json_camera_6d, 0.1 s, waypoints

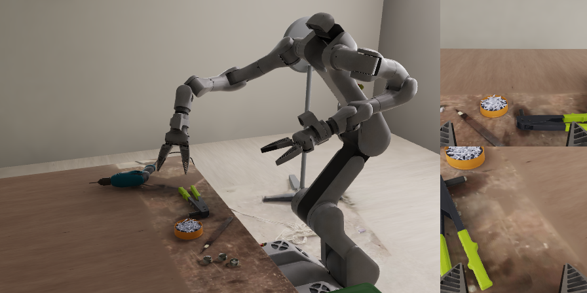R -195 95 1913, -13 94 -31, -99 -11 6, 104. L 184 34 1711, -89 42 -17, -32 -32 89, 119. Camera 840, 0 -94 -34
{"right": {"position": [-0.195, 0.095, 1.913], "rotation": [-0.024, -0.315, -0.949, -0.992, -0.114, 0.063], "gripper": 0.104}, "left": {"position": [0.184, 0.034, 1.711], "rotation": [-0.319, -0.849, -0.422, -0.319, -0.323, 0.891], "gripper": 0.119}}

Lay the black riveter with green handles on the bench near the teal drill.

{"right": {"position": [-0.163, 0.109, 1.874], "rotation": [0.117, -0.301, -0.946, -0.992, -0.080, -0.097], "gripper": 0.099}, "left": {"position": [0.184, 0.034, 1.711], "rotation": [-0.319, -0.849, -0.422, -0.319, -0.323, 0.891], "gripper": 0.119}}
